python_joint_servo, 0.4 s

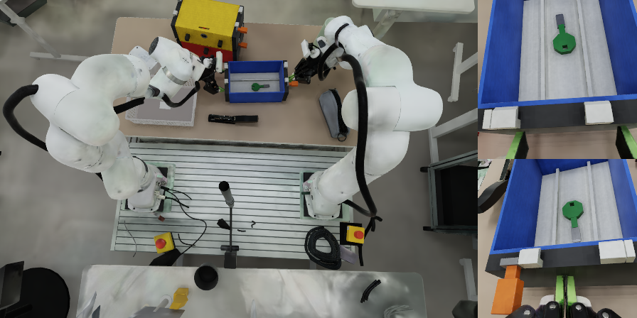R joints 42 6 -41 -134 55 109 -117, 434 -225 70, -21 75 -63, 97 6 -25, 1. L joints -67 -2 36 -142 -70 146 117, 414 66 62, 4 -66 -75, -100 -6 1, 82. Camera -173 -29 1164, 22 1 -98, 4 -100 0
right.servo_j([0.725, 0.102, -0.708, -2.343, 0.964, 1.895, -2.048])
right.gripper.move(0.001)
left.servo_j([-1.168, -0.042, 0.631, -2.483, -1.222, 2.556, 2.039])
left.gripper.move(0.082)

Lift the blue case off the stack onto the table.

right.servo_j([0.720, 0.105, -0.708, -2.341, 0.967, 1.882, -2.053])
right.gripper.move(0.000)
left.servo_j([-1.169, -0.053, 0.631, -2.487, -1.223, 2.552, 2.044])
